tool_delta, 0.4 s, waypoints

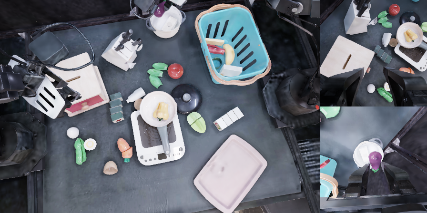R 7 582 501, -9 99 12, -78 -15 61, 29. L -216 470 163, 30 90 31, 75 -2 -66, 37. Camera 702, 0 97 25, 100 -1 0

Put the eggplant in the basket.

R493380400505496526497 L500500500500500500499
